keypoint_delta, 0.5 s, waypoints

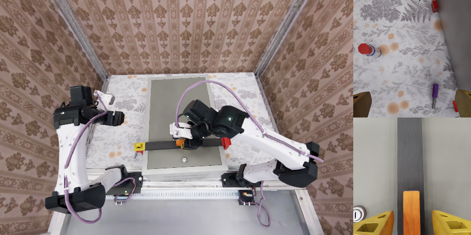R 9 582 226, -54 84 2, -5 -5 100, 36. L -311 586 347, 10 87 49, 99 -2 -16, 78. Camera 845, -3 87 50, 100 3 0

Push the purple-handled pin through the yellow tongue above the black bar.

R501480464465479524466459530 L523566483475511487513506485
